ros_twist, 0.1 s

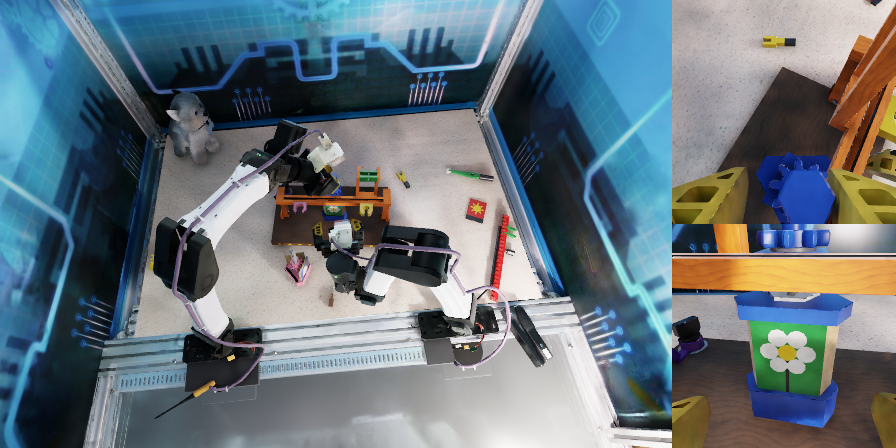R 283 -15 89, 100 5 -9, 5 -100 1, 80. L 358 -11 209, 26 -67 -70, -94 -35 0, 38. Camera -185 9 982, 46 -2 -89, -9 -100 -2

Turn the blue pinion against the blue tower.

right_twist: {linear: {x: 0.000, y: 0.000, z: 0.000}, angular: {x: 0.00, y: 0.00, z: 0.00}}
right_gripper: {position: 0.081}
left_twist: {linear: {x: -0.003, y: 0.001, z: -0.003}, angular: {x: 0.00, y: 0.00, z: 0.00}}
left_gripper: {position: 0.038}
